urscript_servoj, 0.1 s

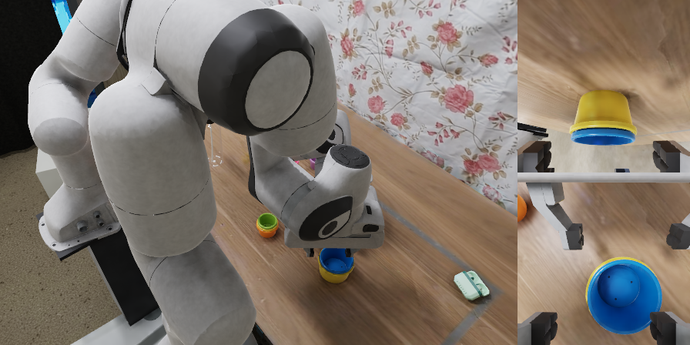R joints -6 -2 4 -170 0 167 -7, 322 -257 89, 0 0 -100, 77 -64 0, 70. L joints -18 42 -23 -110 -55 129 1, 380 -219 71, -53 -63 -58, 77 -64 -1, 76. Camera -117 -556 837, 45 55 -70, 78 -63 0
servoj([-0.0992, -0.0362, 0.0747, -2.9605, -0.0021, 2.9212, -0.1146]) # right
rq_move(25) # right
servoj([-0.3132, 0.7259, -0.4010, -1.9120, -0.9536, 2.2448, 0.0212]) # left
rq_move(5) # left

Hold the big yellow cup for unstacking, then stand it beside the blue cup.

servoj([-0.0890, 0.0384, 0.1000, -2.9646, -0.0460, 2.9997, -0.0281]) # right
rq_move(42) # right
servoj([-0.3242, 0.7926, -0.4135, -1.8867, -0.9573, 2.2877, 0.0492]) # left
rq_move(2) # left
